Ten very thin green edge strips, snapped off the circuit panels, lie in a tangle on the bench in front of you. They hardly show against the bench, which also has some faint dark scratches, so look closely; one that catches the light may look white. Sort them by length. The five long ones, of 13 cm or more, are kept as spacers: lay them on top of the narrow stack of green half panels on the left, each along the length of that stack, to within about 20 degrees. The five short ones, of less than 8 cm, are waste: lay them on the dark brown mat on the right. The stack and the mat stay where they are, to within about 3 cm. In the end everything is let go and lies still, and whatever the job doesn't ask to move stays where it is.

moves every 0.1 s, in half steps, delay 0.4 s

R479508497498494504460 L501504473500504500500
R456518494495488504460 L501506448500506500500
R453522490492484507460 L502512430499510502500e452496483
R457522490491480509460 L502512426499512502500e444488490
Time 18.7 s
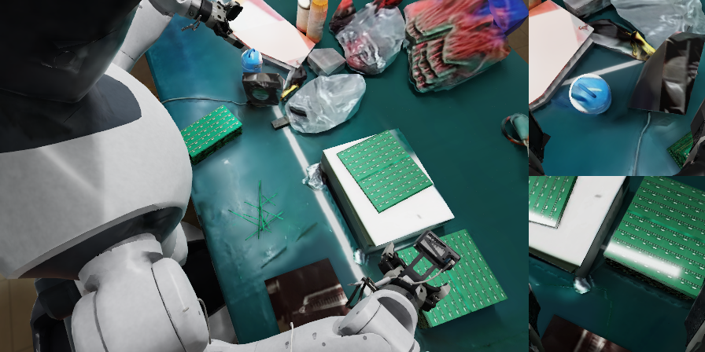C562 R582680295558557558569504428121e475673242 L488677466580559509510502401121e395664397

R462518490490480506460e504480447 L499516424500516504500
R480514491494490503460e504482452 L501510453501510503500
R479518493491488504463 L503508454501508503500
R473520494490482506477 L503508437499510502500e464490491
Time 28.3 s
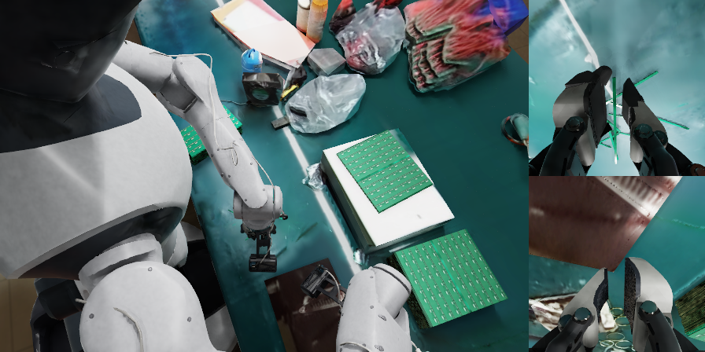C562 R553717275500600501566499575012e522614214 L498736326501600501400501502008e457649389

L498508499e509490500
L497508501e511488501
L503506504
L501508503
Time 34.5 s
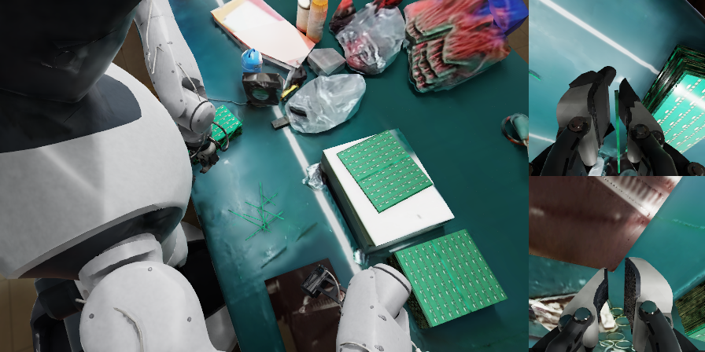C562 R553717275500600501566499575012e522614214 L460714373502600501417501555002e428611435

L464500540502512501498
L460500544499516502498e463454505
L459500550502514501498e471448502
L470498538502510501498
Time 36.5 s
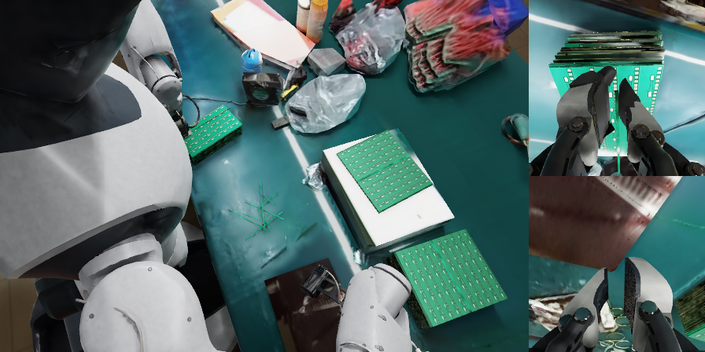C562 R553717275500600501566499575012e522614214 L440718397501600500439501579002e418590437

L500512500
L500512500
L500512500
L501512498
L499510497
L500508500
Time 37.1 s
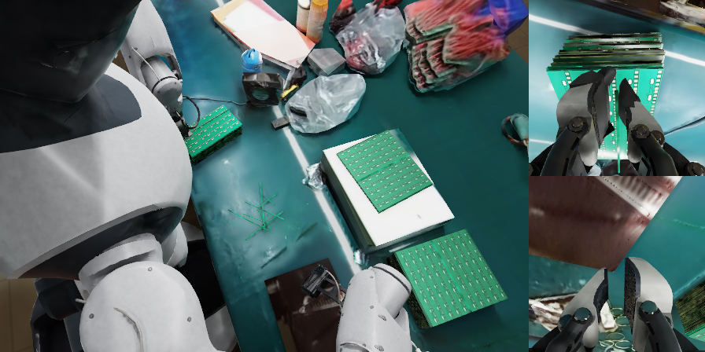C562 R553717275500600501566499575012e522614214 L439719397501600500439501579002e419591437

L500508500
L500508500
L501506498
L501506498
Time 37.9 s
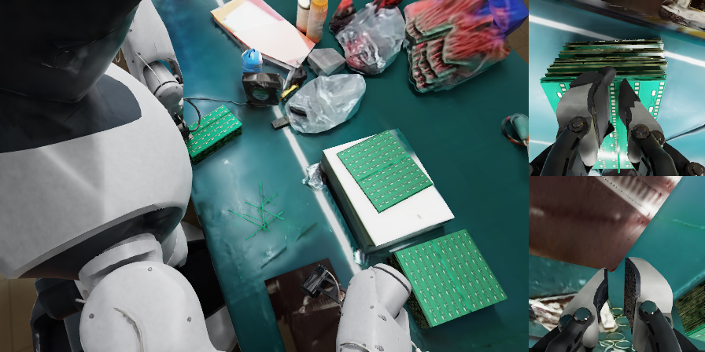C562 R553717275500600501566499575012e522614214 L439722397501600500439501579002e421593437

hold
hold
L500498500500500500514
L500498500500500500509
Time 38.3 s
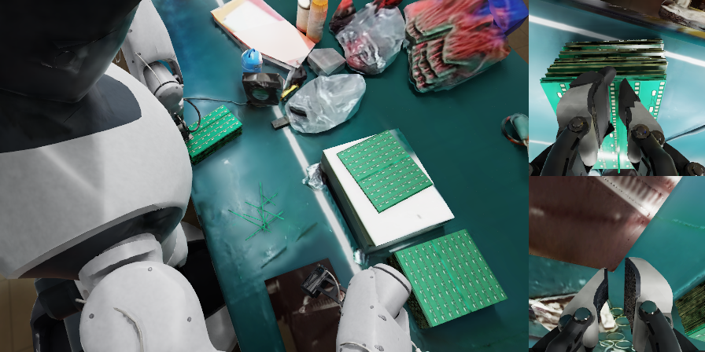C562 R553717275500600501566499575012e522614214 L439722397501600500439501579002e421593437

L507478495500498500506
L518458487
L541464475500490500500
L560480467500482500500
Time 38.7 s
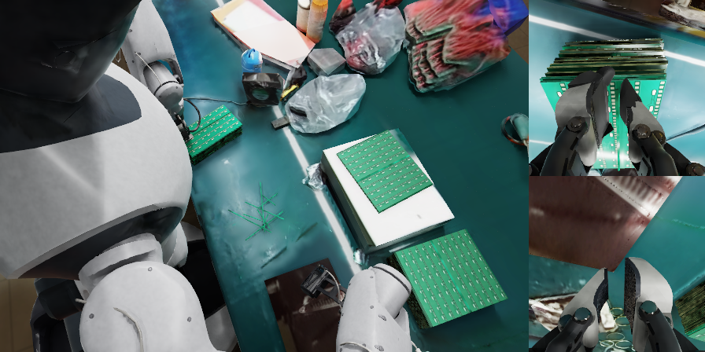C562 R553717275500600501566499575012e522614214 L439722397501600500439500579009e421593437

L568486460499480497500e550514493
L569494463499478497500e560512487
L568498464499480497500
L566500463500478500500
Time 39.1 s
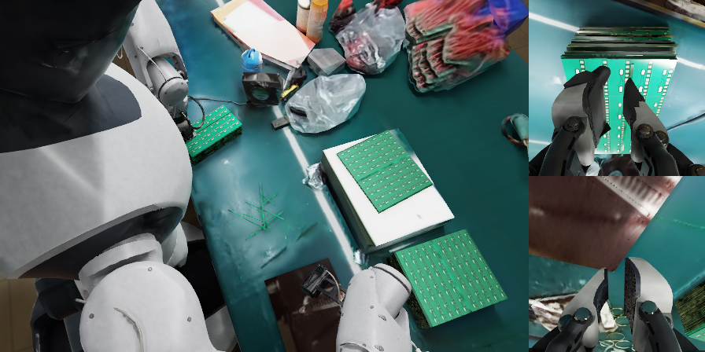C562 R553717275500600501566499575012e522614214 L446716393500600501433500574010e423592437

L544500474500486500500
L547502473499486497500
L554504468500478500500e559508476
L567504462500478500500e568510469
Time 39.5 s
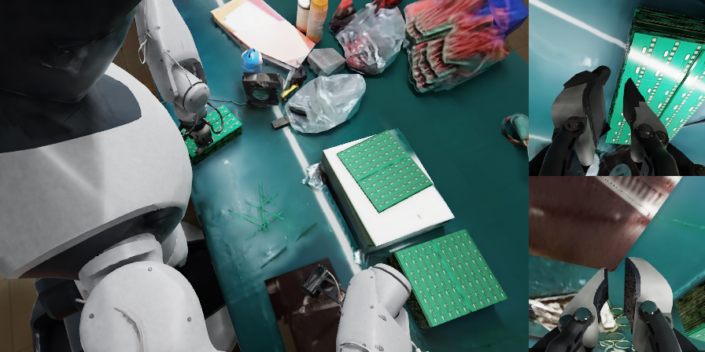C562 R553717275500600501566499575012e522614214 L459715386500600501421500561010e433595435

L546502475500488500500
L544512474498486499500
L550524471500478500500
L562528466501476498500
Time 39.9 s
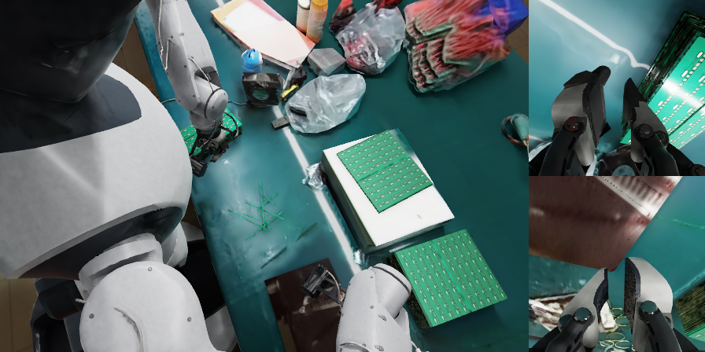C562 R553717275500600501566499575012e522614214 L470716380500600501413500549010e442599431

L539518476500486500500
L535526478500484500500
L541540475500476500500
L542542473498476499500
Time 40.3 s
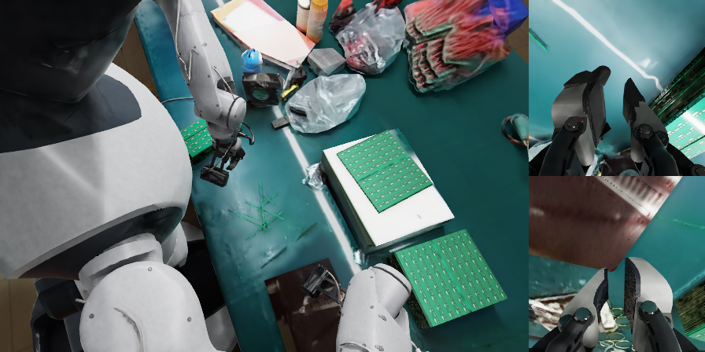C562 R553717275500600501566499575012e522614214 L480719375501600501407500536010e450603426

L536538476500476500500
L532532479500476500500
L527526481499478502500
L517518486499484502500
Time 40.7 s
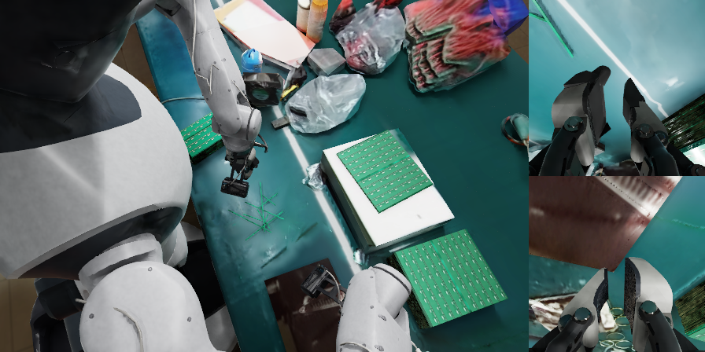C562 R553717275500600501566499575012e522614214 L488726371501600501403501522010e456610420

L516512488500486500500e499526493
L513510489500486500500e498524492
L511510488498486499500
L512510491498488499500
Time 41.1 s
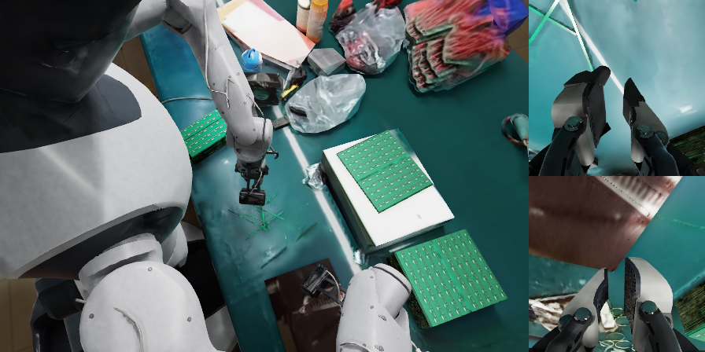C562 R553717275500600501566499575012e522614214 L494731368501600501400500507010e459616416

L510508490500490500500
L506504494500494500500
L507504492499496502500
L510506494499494502500
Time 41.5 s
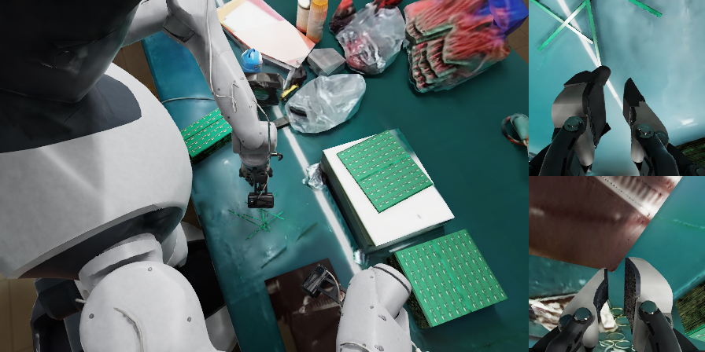C562 R553717275500600501566499575012e522614214 L497733366501600501400501497010e460620415

L507504492
L500502496
hold
hold
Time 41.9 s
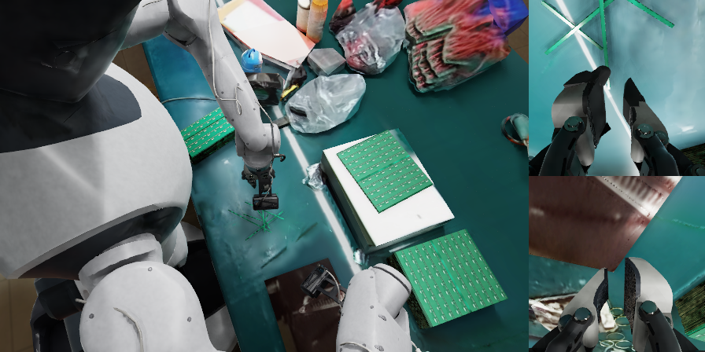C562 R553717275500600501566499575012e522614214 L498734365500600501400501493010e460621413

hold
L503504499
L506510501
L506512501
L504512500
L503510499
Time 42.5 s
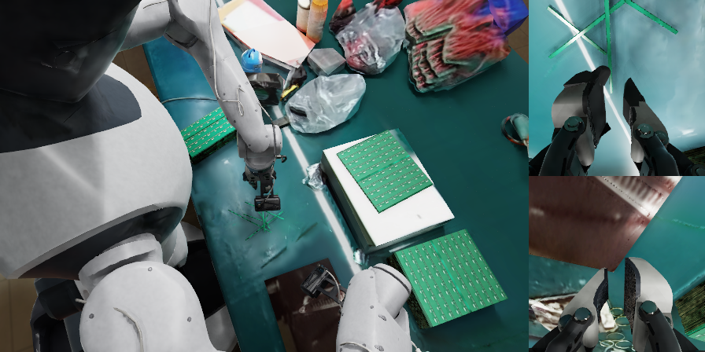C562 R553717275500600501566499575012e522614214 L499735365500600501400500492010e461622413

L500510500
L497510501
L496510500
L498508499
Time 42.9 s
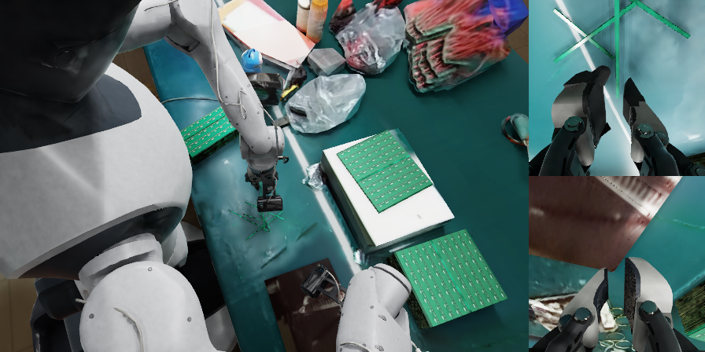C562 R553717275500600501566499575012e522614214 L500737365501600501400501492010e461623411

L498508499
L497508501
L497508501
L498508499
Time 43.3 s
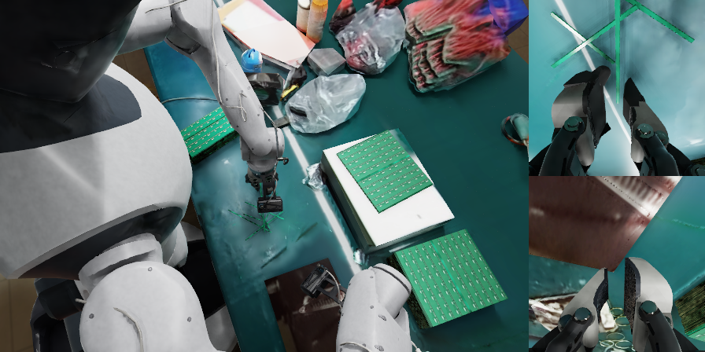C562 R553717275500600501566499575012e522614214 L500739365500600501400501492010e461624411

L498508499
L500500500
hold
hold
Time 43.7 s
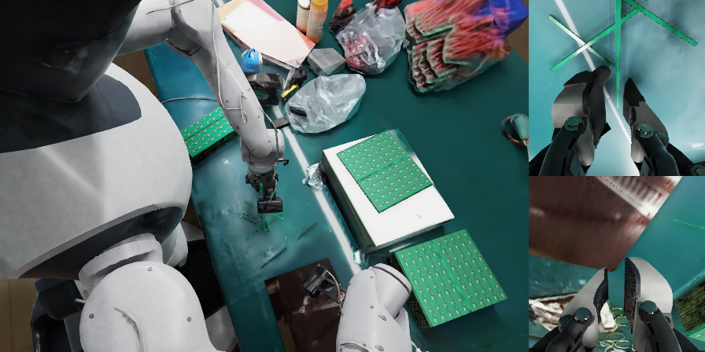C562 R553717275500600501566499575012e522614214 L500740365501600501400501492010e461625410

hold
L500504500
L500506500
L500506500
L497504501
L497504501
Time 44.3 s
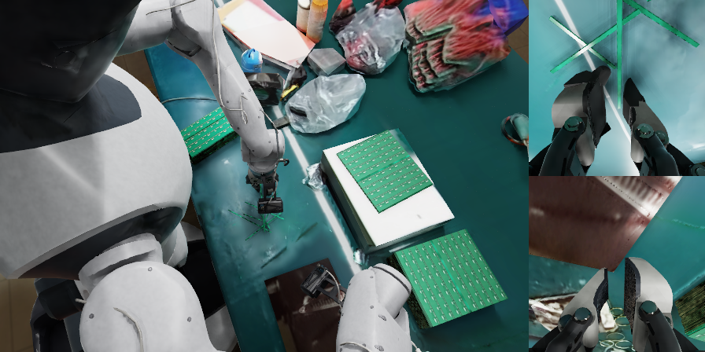C562 R553717275500600501566499575012e522614214 L500740365500600501400500492009e461625410

L497506501
L497506501
L497504501
L497504501
L497506501
L497506501500500500490
L497504501500500500490
L493504501
L493502501
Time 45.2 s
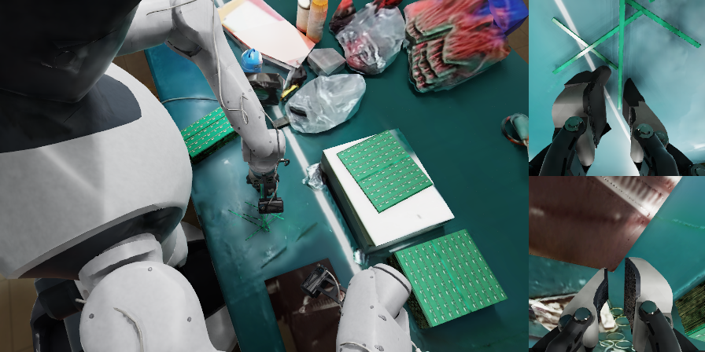C562 R553717275500600501566499575012e522614214 L501740365500600501400500492009e462625410

L493502501
L493502501
L495492502
L495482502
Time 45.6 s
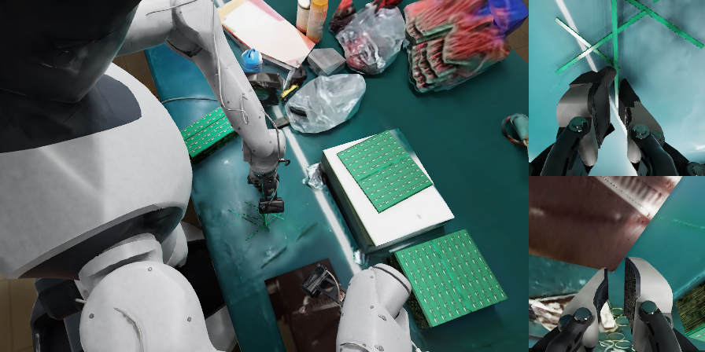C562 R553717275500600501566499575012e522614214 L501740365501600501400501492002e461625410

L502468501
L504460500
L504474500
L504490500
L502496501
